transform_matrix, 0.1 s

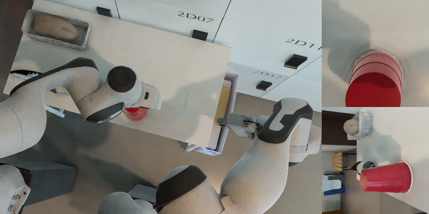R 382 -432 216, 0 93 -38, -1 -38 -93, 26. L 384 -133 198, -1 0 -100, 0 -100 0, 77. Camera 209 -278 1346, 15 4 -99, 25 -97 0
right matrix: 1.000 -0.007 -0.001 0.382 -0.001 -0.375 0.927 -0.432 -0.007 -0.927 -0.375 0.216; gripper: 0.026
left matrix: 1.000 0.004 -0.006 0.384 0.004 -1.000 0.000 -0.133 -0.006 0.000 -1.000 0.198; gripper: 0.077

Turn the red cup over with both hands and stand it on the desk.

left matrix: 1.000 0.005 -0.008 0.385 0.005 -1.000 0.000 -0.135 -0.008 0.000 -1.000 0.196; gripper: 0.078
